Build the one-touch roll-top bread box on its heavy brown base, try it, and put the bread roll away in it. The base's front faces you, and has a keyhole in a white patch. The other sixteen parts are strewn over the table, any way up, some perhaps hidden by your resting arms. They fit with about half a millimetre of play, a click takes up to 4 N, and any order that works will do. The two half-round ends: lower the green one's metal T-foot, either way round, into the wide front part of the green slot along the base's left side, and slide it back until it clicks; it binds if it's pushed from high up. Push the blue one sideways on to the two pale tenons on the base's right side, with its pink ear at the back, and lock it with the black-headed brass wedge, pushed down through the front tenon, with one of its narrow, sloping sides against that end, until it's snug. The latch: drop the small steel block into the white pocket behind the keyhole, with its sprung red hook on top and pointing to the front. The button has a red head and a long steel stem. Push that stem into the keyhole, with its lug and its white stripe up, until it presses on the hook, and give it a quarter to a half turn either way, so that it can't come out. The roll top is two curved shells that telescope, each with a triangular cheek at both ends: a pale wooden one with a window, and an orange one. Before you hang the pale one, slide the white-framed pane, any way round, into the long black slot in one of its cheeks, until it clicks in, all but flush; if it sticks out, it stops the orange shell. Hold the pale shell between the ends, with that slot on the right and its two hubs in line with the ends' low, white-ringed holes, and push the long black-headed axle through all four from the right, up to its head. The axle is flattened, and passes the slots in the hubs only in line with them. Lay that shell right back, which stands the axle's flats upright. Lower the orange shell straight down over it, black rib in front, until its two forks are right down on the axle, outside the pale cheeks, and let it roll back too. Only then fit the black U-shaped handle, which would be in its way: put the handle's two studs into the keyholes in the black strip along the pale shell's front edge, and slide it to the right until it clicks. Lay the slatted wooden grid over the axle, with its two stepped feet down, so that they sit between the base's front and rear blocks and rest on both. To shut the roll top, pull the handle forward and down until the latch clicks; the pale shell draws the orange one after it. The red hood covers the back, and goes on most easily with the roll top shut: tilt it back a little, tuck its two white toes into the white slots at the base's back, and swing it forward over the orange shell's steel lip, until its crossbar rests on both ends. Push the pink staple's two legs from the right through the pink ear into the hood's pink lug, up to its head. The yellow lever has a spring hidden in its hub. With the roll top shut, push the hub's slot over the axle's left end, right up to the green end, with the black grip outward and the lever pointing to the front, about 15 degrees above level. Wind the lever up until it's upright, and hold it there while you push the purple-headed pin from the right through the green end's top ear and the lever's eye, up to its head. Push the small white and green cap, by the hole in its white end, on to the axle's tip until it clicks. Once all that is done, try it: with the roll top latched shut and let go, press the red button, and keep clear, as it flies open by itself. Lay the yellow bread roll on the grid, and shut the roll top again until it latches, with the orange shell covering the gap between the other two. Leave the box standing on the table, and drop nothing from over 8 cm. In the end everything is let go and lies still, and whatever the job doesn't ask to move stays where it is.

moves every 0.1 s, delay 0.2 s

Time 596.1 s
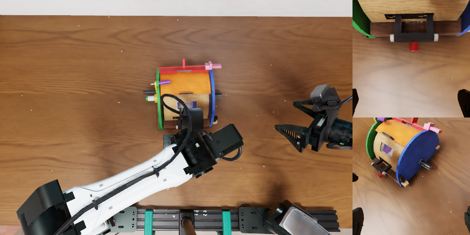C571 R568640298432553551568520570091 L509664288496591541600503503091

L501497500
hold
hold
hold
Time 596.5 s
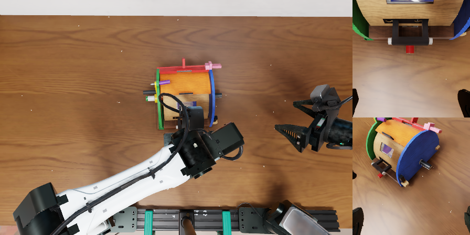C571 R568640298432553551568520570091 L509662288498591542600500504091

hold
R505502507500495499500 L504486501500501498500
R509504514501490497500 L507471502501502496500
R511503517502489496500 L509469503502502495500
R508507523505486493460 L505466505500505496460
R504511527507483492460 L500466507498509498460
